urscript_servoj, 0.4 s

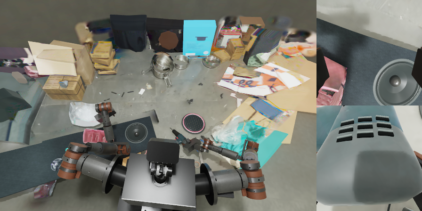R joints -65 58 22 -79 11 27 41, 436 -221 73, 50 41 -76, 64 -77 1, 62. L joints -114 -106 75 -120 24 119 -27, 468 455 357, 31 2 -95, 63 -76 19, 72. Camera -193 10 1540, 57 4 -82, 9 -100 2
servoj([-1.1339, 1.0064, 0.3833, -1.3839, 0.1889, 0.4767, 0.7209]) # right
rq_move(36) # right
servoj([-1.9896, -1.8529, 1.3071, -2.0945, 0.4135, 2.0804, -0.4654]) # left
rq_move(0) # left

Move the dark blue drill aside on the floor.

servoj([-1.0408, 0.9951, 0.3252, -1.4308, 0.3201, 0.5785, 0.6842]) # right
rq_move(176) # right
